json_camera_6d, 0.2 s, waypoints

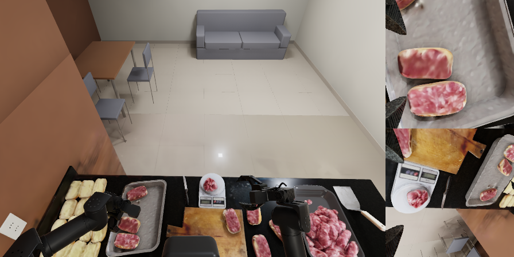R 211 313 991, -62 20 76, -8 -98 20, 95. L -365 494 1074, 1 70 71, -27 69 -68, 95. Camera 1188, -1 -70 -71
{"right": {"position": [0.211, 0.313, 0.991], "rotation": [-0.780, -0.064, -0.623, -0.077, -0.977, 0.197], "gripper": 0.095}, "left": {"position": [-0.365, 0.494, 1.074], "rotation": [0.963, 0.182, -0.197, -0.268, 0.686, -0.677], "gripper": 0.095}}

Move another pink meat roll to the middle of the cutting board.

{"right": {"position": [0.164, 0.319, 1.008], "rotation": [-0.721, 0.209, -0.660, -0.363, -0.926, 0.103], "gripper": 0.095}, "left": {"position": [-0.365, 0.495, 1.074], "rotation": [0.964, 0.182, -0.196, -0.267, 0.687, -0.676], "gripper": 0.094}}
